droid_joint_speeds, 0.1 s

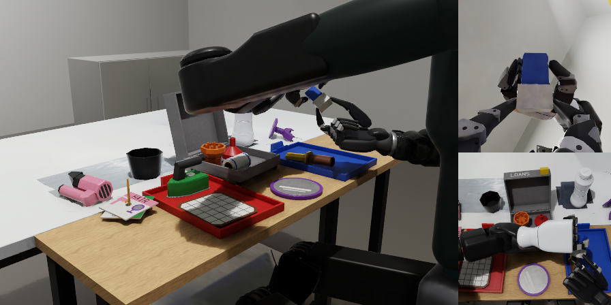R joints -5 -30 36 -17 113 4 8, 363 -105 164, 52 39 76, 48 60 -64, 33, tips 21 67 204, 17 120 202, 3 69 135, -20 76 137, -43 84 138. L joints -69 28 -79 8 70 -3 40, 402 -113 185, 27 -79 -55, -48 -60 64, 36, tips 6 86 185, 10 142 181, 20 97 133, 42 104 129, 65 111 125. Camera -164 746 349, 67 -68 -29, -72 -70 0

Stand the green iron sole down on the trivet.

[-0.11, -0.16, -0.07, 0.00, -0.36, -0.04, -0.04, 1.00, 0.000, 0.000, 0.000, 0.000, 0.000, 0.000, 0.000, 0.000, 0.000, 0.000, 0.000, 0.000, 0.000, 0.000, 0.000, 0.02, 0.27, 0.02, -0.19, -0.03, -0.04, 0.10, 0.24, -0.009, -0.069, 0.011, -0.004, 0.085, 0.002, 0.000, 0.000, 0.000, 0.000, 0.000, 0.000, 0.000, 0.000, 0.000]
